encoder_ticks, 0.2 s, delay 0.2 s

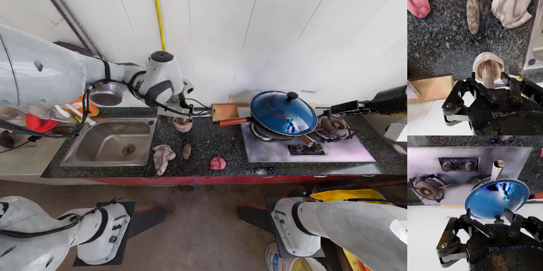R joints -6 -63 -6 -161 -2 126 -11, 345 -513 389, 46 0 -89, 0 100 1, 88. L joints -29 12 -6 -119 7 139 -33, 507 104 194, 15 -2 -99, 16 99 0, 70. Camera 68 -1 714, 50 -2 -87, -2 -100 1
1983,1332,1975,214,2029,3482,1918,88,1713,2185,1980,695,2130,3627,1668,70

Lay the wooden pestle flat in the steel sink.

1983,1332,1975,214,2029,3482,1918,88,1721,2206,1995,740,2160,3651,1675,71
